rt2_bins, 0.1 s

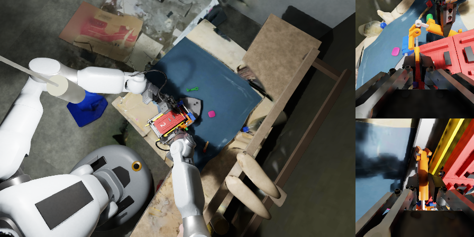R 530 15 53, 24 32 -92, -29 92 25, 18. L 576 81 91, 34 -76 -55, -85 1 -52, 9. Camera 463 -40 1087, 8 11 -99, 81 -59 0

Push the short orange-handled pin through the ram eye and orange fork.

0 129 128 128 128 131 128 255 128 128 128 128 128 128 255
